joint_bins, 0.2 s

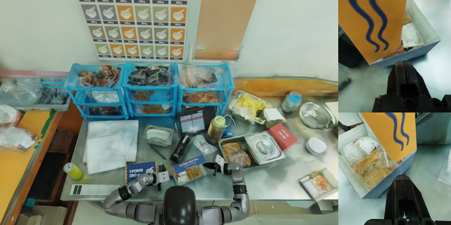R joints -24 -53 4 8 31 21 74, 283 -150 43, 24 85 -46, 94 -32 -10, 0. L joints -18 66 -17 -50 -37 41 -32, 202 41 47, 26 -76 -60, -96 -16 -22, 0. Camera -124 37 1131, 57 3 -82, 5 -100 1

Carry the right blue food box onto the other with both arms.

130 132 130 121 131 130 128 0 114 118 120 129 125 139 131 0
